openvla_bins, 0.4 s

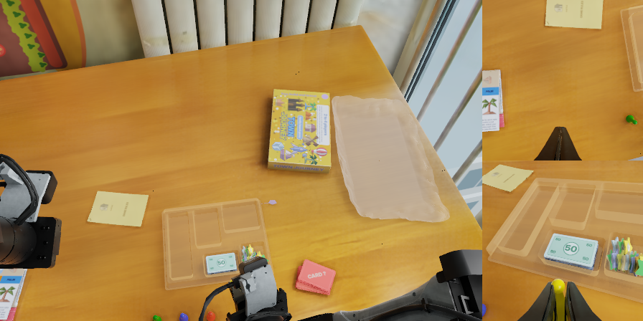R -10 224 771, -47 -35 81, 88 -29 38, 9. L -294 126 656, 1 22 97, 100 2 -1, 0. Camera 835, 0 -56 -83

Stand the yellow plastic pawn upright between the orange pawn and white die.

126 149 130 156 114 119 0 128 128 128 128 128 128 0
